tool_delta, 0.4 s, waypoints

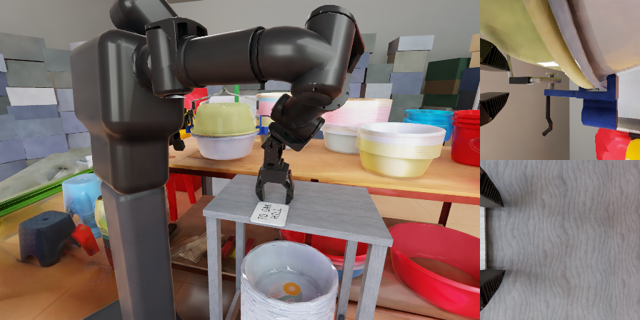R 119 354 727, 8 96 25, 96 0 -30, 71. L -265 96 1234, 22 -37 90, -97 -1 23, 25. Camera 360, 0 28 96, 100 0 0

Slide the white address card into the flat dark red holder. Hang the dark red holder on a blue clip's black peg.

R501498473500497500498 L500500500500500500501
